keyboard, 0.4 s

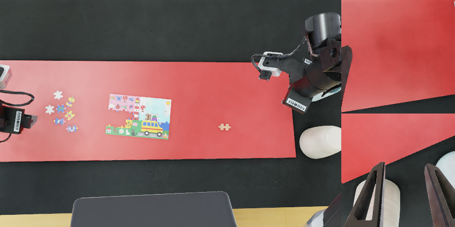R 327 735 194, 0 100 -1, 45 1 89, 34. L -281 769 146, 5 96 27, 99 -1 -16, 95. Camera 852, 8 98 19, 100 -8 0

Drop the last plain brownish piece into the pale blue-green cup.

R> a86 f12 s40 q18
